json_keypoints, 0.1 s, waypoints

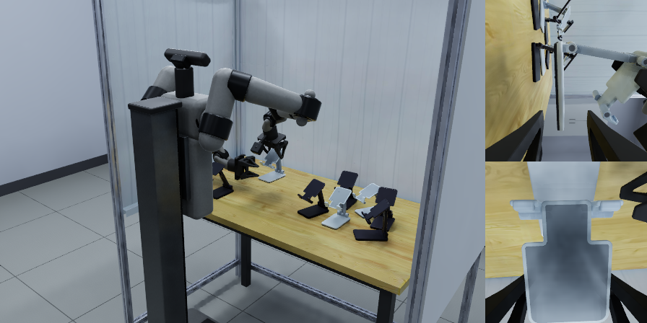R 439 -34 178, 35 2 -94, 4 100 4, 64. L 418 47 91, 10 -100 1, 0 1 100, 38. Camera -1053 -1133 821, 71 61 -34, 65 -76 0
{"right": {"points": [396.4, -36.4, 290.6, 437.0, -75.8, 176.7, 440.2, 8.1, 179.8]}, "left": {"points": [406.1, 166.7, 90.1, 417.7, 47.5, 120.3, 417.9, 47.0, 62.1]}}

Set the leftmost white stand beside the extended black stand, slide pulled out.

{"right": {"points": [389.1, -30.4, 294.0, 430.8, -62.6, 180.3, 431.7, 9.0, 183.0]}, "left": {"points": [405.5, 166.9, 90.5, 417.1, 47.5, 119.7, 417.2, 47.3, 62.1]}}
